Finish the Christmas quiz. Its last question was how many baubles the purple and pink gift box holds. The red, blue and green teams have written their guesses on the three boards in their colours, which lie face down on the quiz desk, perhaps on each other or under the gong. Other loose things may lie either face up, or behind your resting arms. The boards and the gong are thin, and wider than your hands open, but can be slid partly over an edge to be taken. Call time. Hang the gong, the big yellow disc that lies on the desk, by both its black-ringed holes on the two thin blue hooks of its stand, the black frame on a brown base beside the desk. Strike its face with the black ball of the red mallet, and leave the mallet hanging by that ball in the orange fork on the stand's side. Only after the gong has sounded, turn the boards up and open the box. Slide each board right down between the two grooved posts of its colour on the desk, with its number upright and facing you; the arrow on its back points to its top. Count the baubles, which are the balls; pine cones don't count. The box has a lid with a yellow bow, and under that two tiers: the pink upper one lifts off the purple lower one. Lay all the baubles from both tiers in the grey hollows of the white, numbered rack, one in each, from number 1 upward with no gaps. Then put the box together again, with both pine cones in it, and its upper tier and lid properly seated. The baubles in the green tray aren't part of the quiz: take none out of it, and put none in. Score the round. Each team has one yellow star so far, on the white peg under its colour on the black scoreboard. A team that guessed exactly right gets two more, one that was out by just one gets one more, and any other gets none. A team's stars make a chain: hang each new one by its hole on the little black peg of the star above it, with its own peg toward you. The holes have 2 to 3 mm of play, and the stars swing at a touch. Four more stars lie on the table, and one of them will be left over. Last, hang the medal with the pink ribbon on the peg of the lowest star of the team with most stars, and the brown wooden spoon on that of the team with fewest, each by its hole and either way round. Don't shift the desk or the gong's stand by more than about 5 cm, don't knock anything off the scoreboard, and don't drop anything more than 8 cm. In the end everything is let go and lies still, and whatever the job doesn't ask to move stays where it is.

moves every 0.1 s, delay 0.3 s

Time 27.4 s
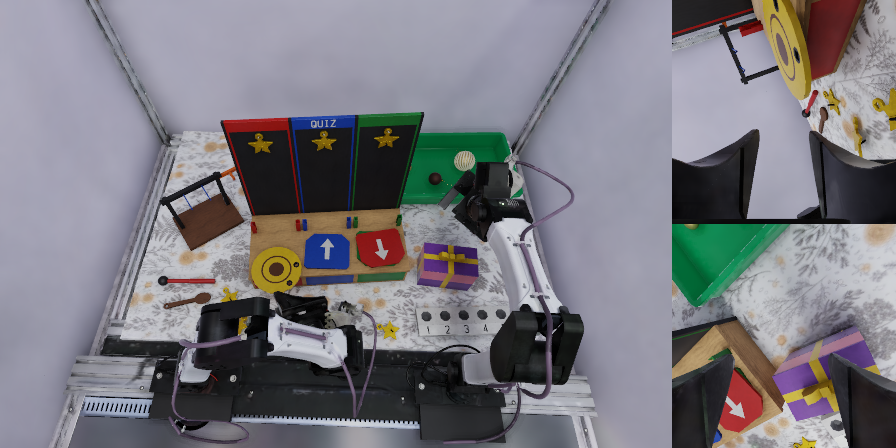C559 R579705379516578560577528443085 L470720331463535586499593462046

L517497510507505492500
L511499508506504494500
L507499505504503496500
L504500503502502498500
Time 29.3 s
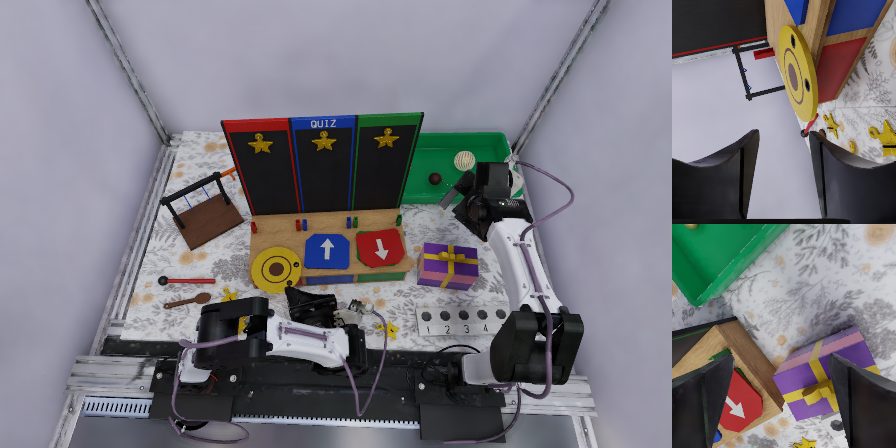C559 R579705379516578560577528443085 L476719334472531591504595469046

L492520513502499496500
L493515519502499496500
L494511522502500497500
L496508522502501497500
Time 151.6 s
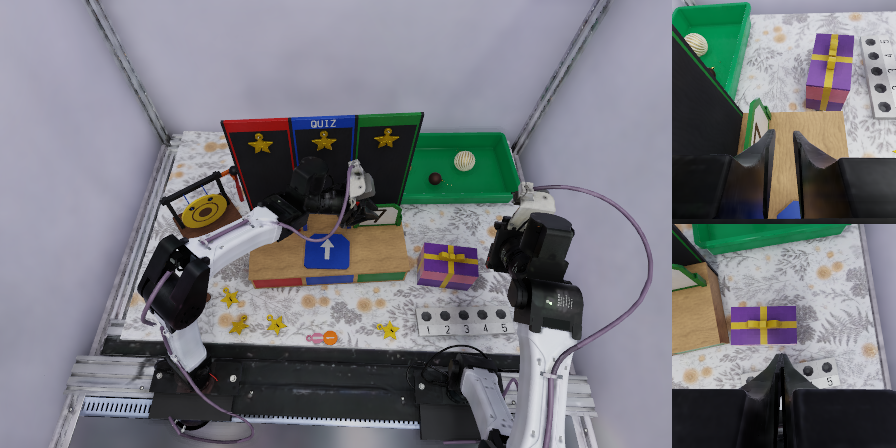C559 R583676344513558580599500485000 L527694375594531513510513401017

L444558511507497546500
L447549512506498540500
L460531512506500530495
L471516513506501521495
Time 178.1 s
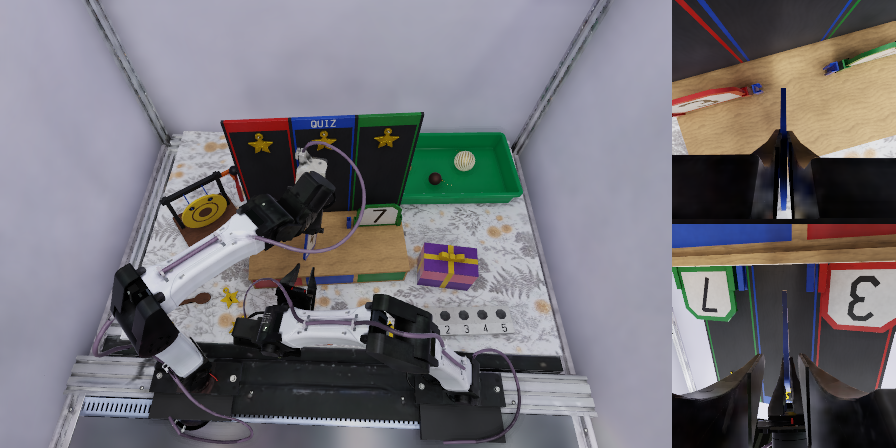C559 R486714347520545587403497524032 L489696372516570569598497480005

R571471494505525541500 L503486490506512495496
R573477495504526541500 L504479486510520492496
R572481495504526540500 L508473484513527489496
R569483493504526540500 L513473488515533488496
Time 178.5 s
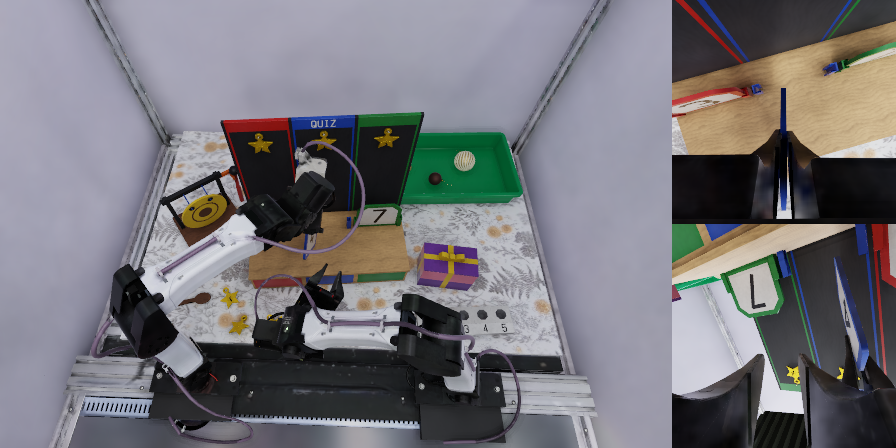C559 R503707343522546586414468539032 L488695372517569570598497479005

R568484491504526540500 L517476493516536488496
R566485490504526540500 L518481499516537488496
R564487489504525540500 L521484501517538488496
R562488489503525539500 L522485502518540487496
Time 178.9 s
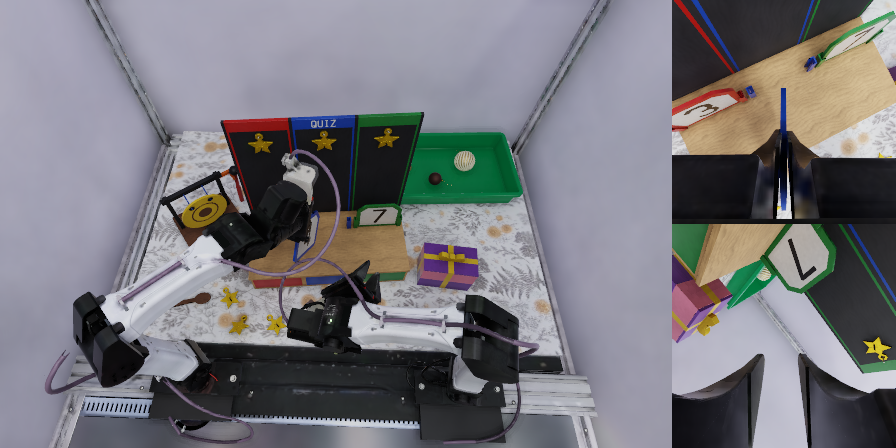C559 R526699341523549584448433553032 L486687366542556571589491455005

R559489488503525538500 L523484503519541486496
R555490489503525538500 L523483505520542485496
R552491489503525537500 L523483506521543485496
R549492491502524537500 L523487508521543485496
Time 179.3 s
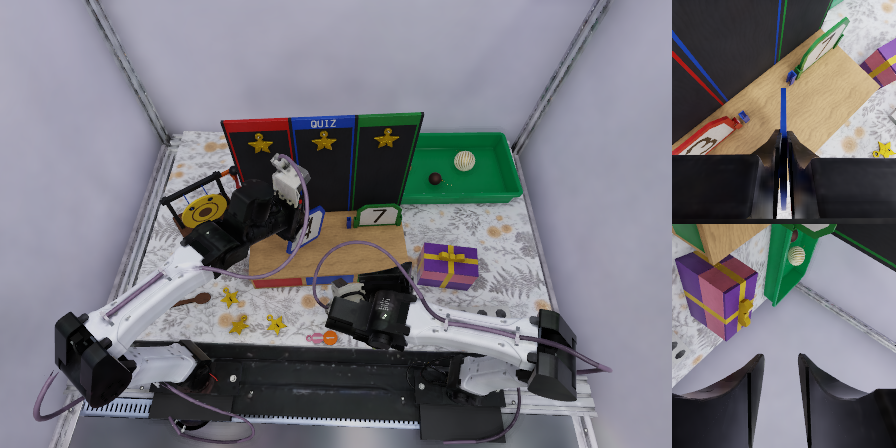C559 R543694338522551583486418555032 L487686368562544565575490434005

R545491492502523537500 L523494510520544486496
R540492494502522537500 L521503513519544486496
R534491496502521537500 L518505515520544486496
R526490500503520538500 L514509513517538488496
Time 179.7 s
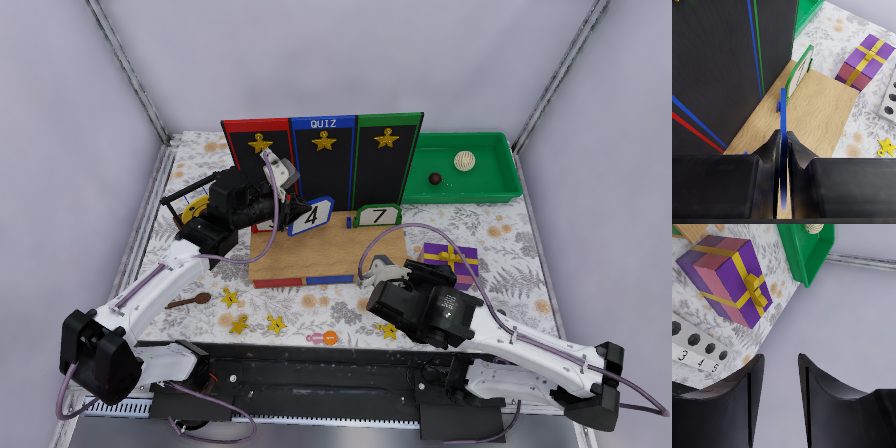C559 R561688335522554581537418544032 L489682374586522545547496412005

R519487505504519540500 L511510510515532490496
R511482511506517542500 L509505504511523492496
R505477516508515542500 L506503502509517494496
R498473524511512542500 L504500499505512496496
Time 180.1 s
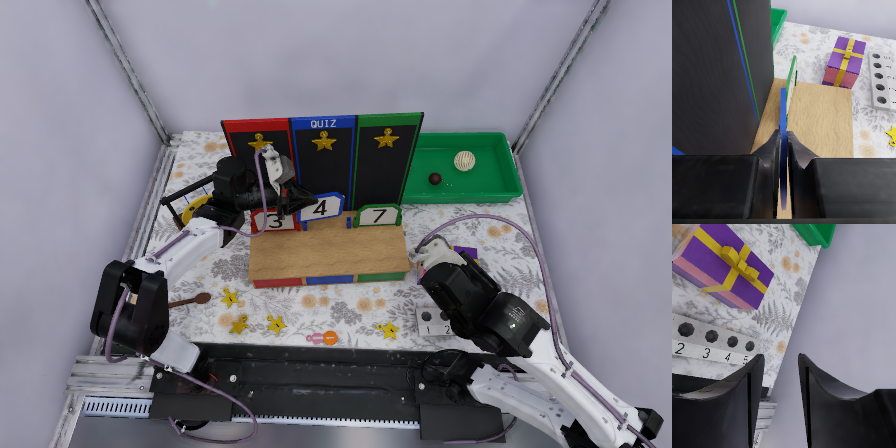C559 R577687331526557578572435524032 L492690382597510520520500402005

R494471530514510542500 L502500498502509497496
R490471536514507538500 L501501498500507498496
R488472540514505535500 L501502498498506499496
R485474537513502528500 L501505499497505500496
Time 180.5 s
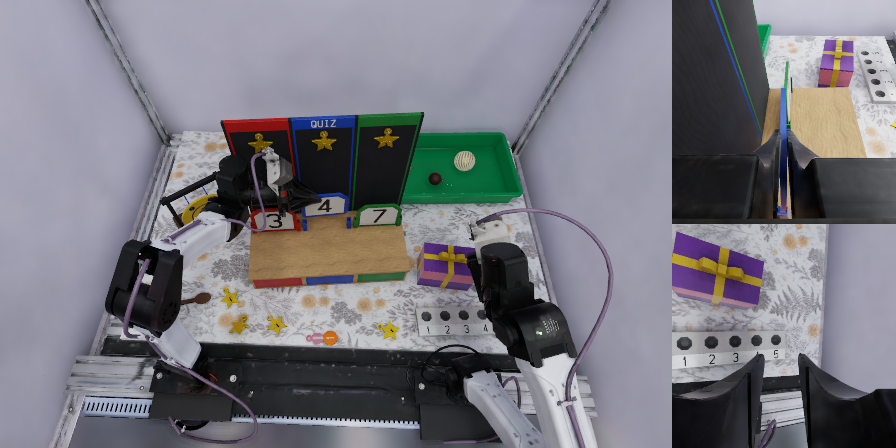C559 R585684332527562574592460499032 L494690383599504512511507401005

R486475532513501522500 L500507499496505500496
R487475523512499515500 L500506499496504500496
R490476517512498510500 L500505499497503500496
R493476514511498506500
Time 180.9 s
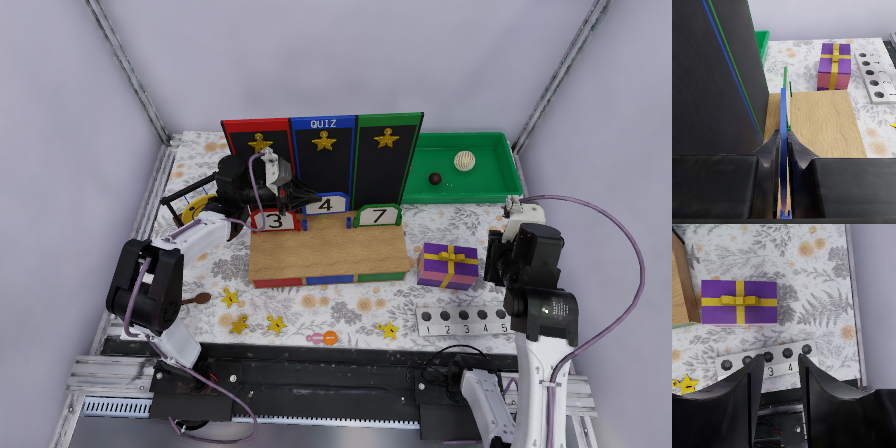C559 R586682340518564574598490484032 L494689382600502509508509401005

R495478513510498504500 L501498499
R495479512509498503500
R496479512509498502500
R497481511508498502500
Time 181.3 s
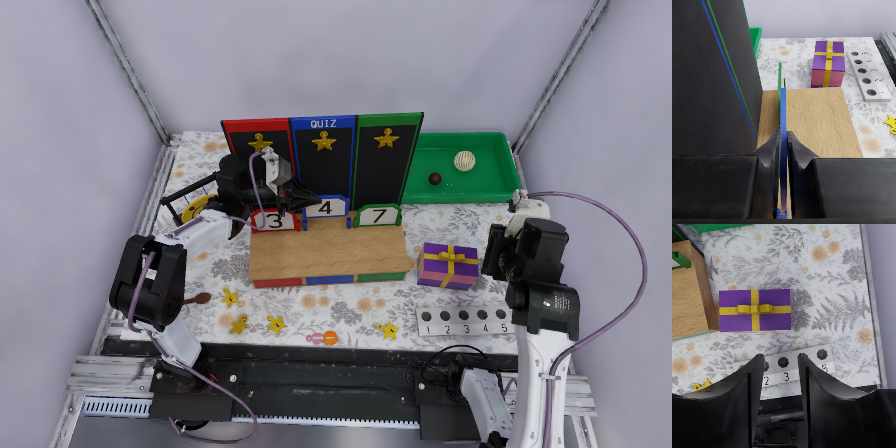C559 R584681341515564576599496484032 L494691382600502506506506400005

R498488508506499501500
R499496504
hold
hold
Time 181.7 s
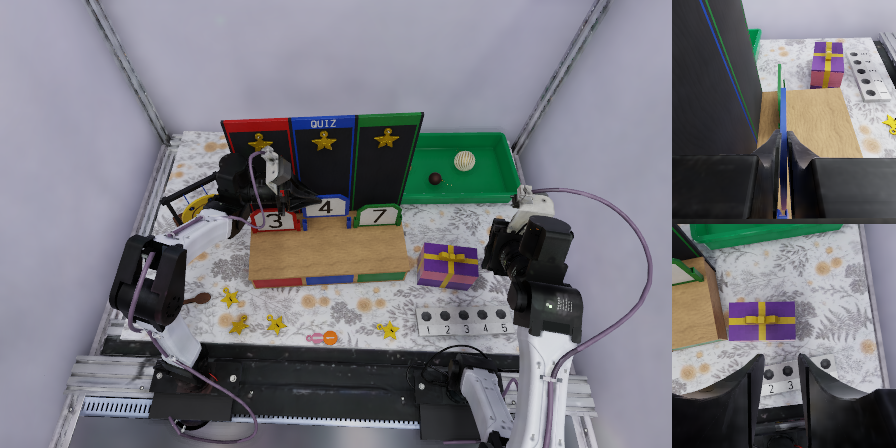C559 R583676343513558580599499485032 L494690382600502506505506400005

R500503499
R500503498
R500503498
R500503498
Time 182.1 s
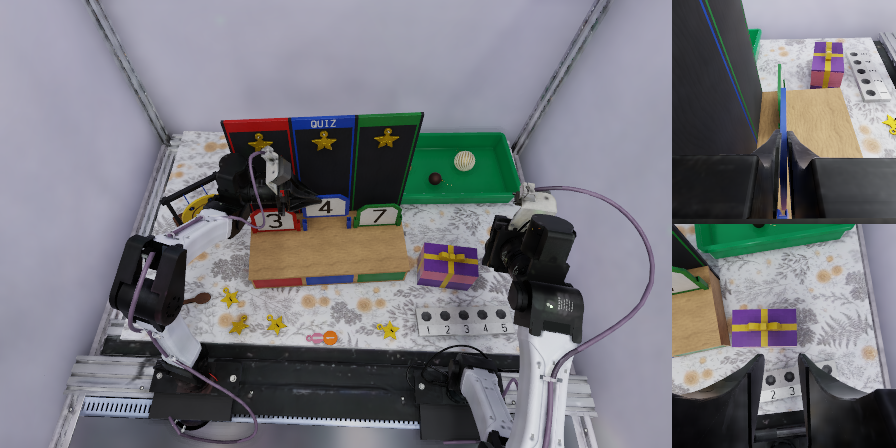C559 R583675344512556582599500485032 L494690382600502506505506400005

R500503499
R500503499
R500503499
R500503499
R500503499 L500507501
R500503499 L501513502
R500503499 L501519504
R500503499 L501526504
R500503499 L500522502
R500502499 L500517499
L500509498
L500507498
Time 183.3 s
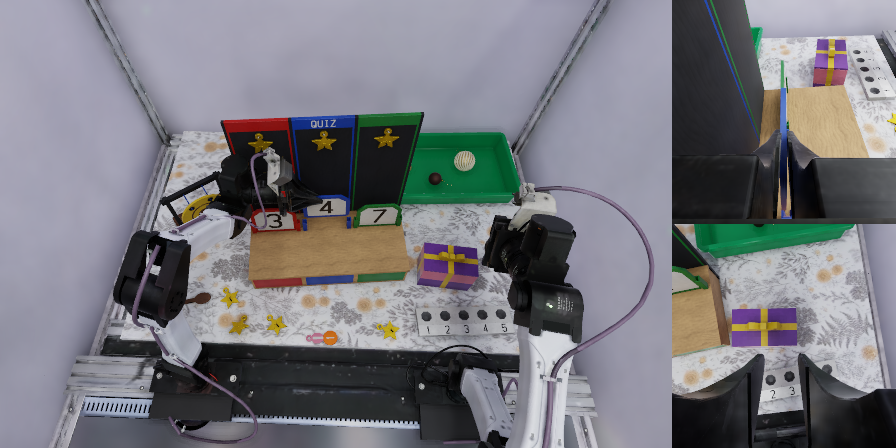C559 R583675344512557582599500485032 L494693384600502506505507400005

L499508498
L499508498
L499508498
L500506499
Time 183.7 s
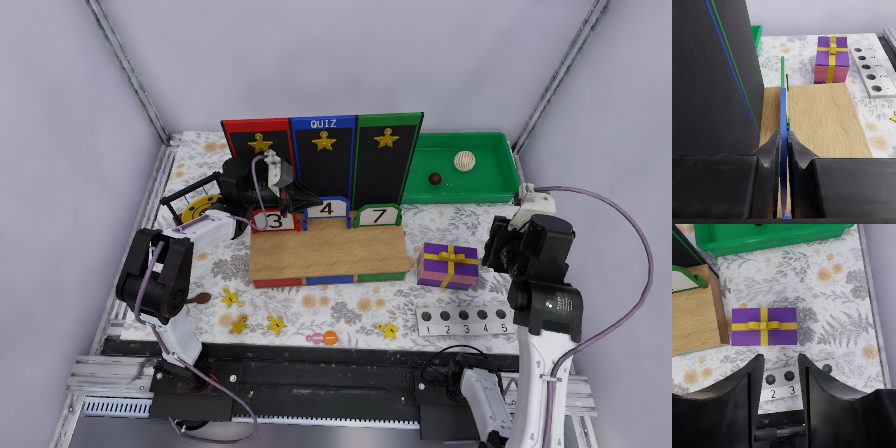C559 R583676344512557581599500485032 L495695384600502506505507400005

L500504499
hold
hold
hold
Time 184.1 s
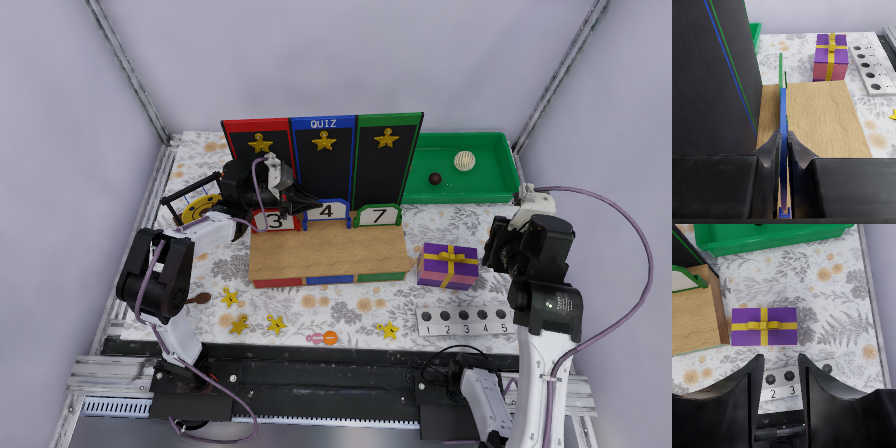C559 R583676344512557581599500485032 L494697383600502506505506400005

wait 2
L500505501
L500511501
L500516502499500500496
L501520501
L501512501
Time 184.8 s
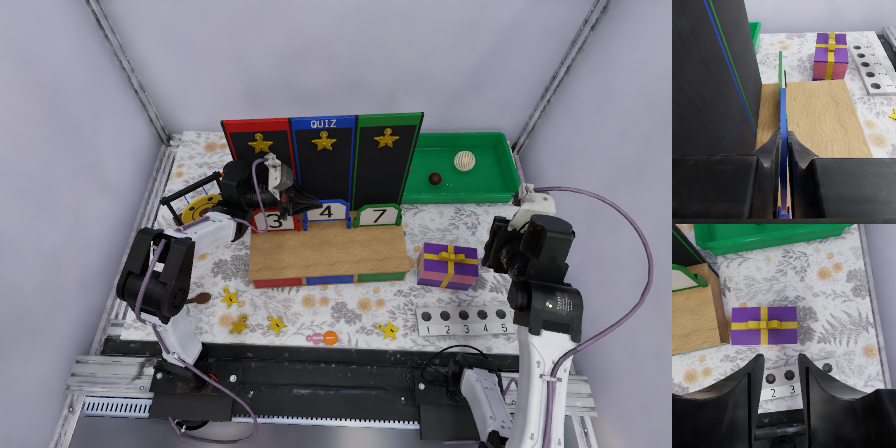C559 R583676344512557581599500485032 L494697383600502506505506400005

L500505500
hold
hold
hold
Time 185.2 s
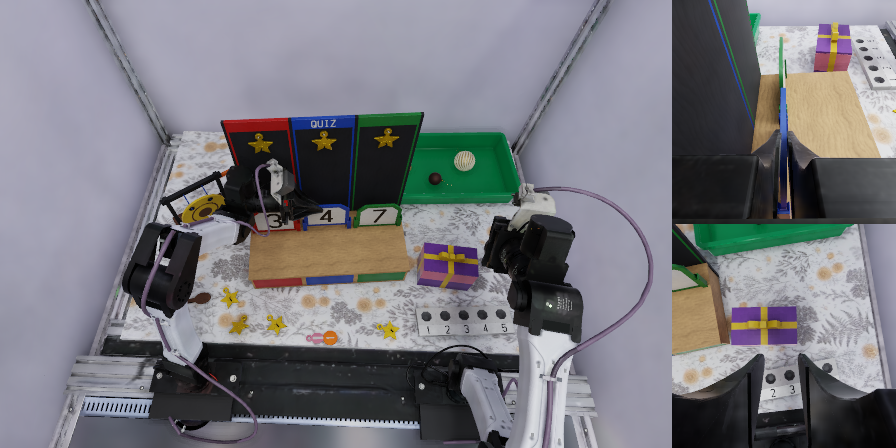C559 R583676344512557581599500485032 L494703384600503506506505400005

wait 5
L500499500500500500524
L500499500500500500524
L500499500500500500522
hold
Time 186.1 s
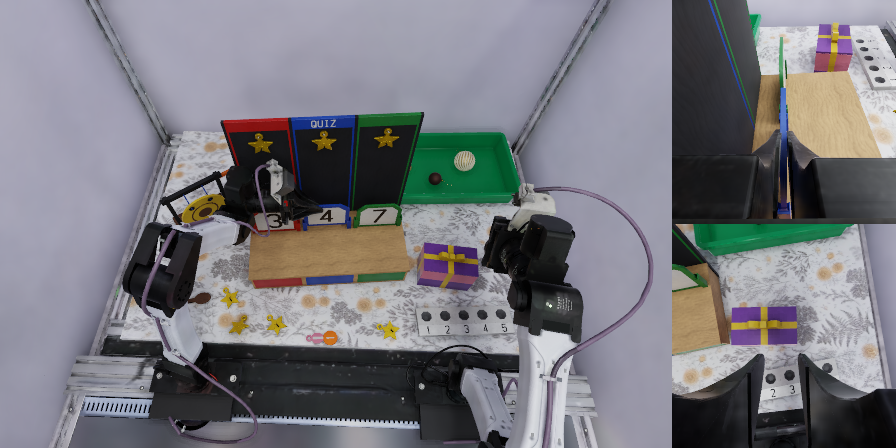C559 R583676344512557581599500485032 L495703384600503506506505400006

hold
hold
hold
hold
